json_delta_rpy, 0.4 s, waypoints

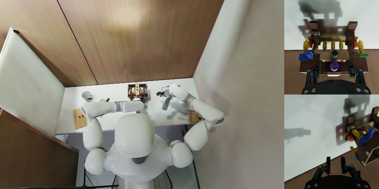R 541 -206 156, 39 34 -85, 11 90 41, 23. L 529 -11 148, 64 -2 -77, 3 100 0, 58. Camera -136 -29 1298, 52 -2 -85, -7 -100 -3

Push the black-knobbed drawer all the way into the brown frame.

{"right": {"position": {"x": -36.7, "y": -42.6, "z": -19.4}, "rotation": {"roll": -1.9, "pitch": 5.2, "yaw": -17.2}, "grip": 0.33}, "left": {"position": {"x": -19.8, "y": 2.2, "z": -19.0}, "rotation": {"roll": -0.2, "pitch": -8.9, "yaw": -0.3}, "grip": 0.00}}
